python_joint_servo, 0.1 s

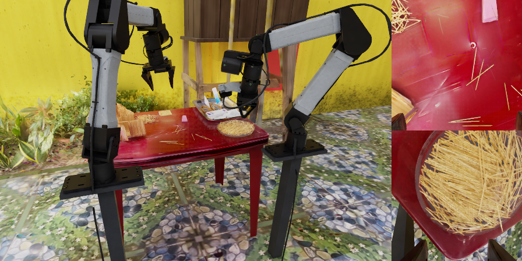R joints 55 64 47 -66 16 -9, 144 -182 108, 30 -5 -95, 85 -45 29, 43. L joints -33 109 106 -78 6 -15, 323 86 179, 9 -17 -98, -32 -94 14, 75. Camera -598 231 395, 88 -27 -40, -29 -96 0
right.servo_j([0.967, 1.116, 0.822, -1.147, 0.280, -0.152])
right.gripper.move(0.043)
left.servo_j([-0.569, 1.897, 1.854, -1.358, 0.097, -0.256])
left.gripper.move(0.075)

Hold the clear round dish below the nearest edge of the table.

right.servo_j([1.042, 1.112, 0.763, -1.088, 0.322, -0.208])
right.gripper.move(0.027)
left.servo_j([-0.616, 2.015, 1.885, -1.273, 0.030, -0.336])
left.gripper.move(0.067)
